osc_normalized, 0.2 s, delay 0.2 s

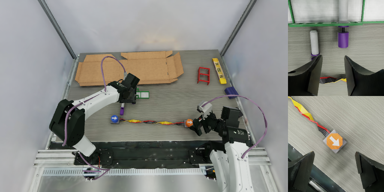R 159 -250 94, 58 49 -65, 65 -76 0, 76. L 307 121 78, 48 -2 -88, -4 -100 -1, 42. Camera -112 24 853, 50 1 -87, -1 -100 -2

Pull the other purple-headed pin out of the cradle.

[0.000, 0.000, 0.000, 0.000, 0.000, 0.000, -0.65, 0.029, -0.023, 0.007, 0.000, 0.000, 0.000, 0.10]
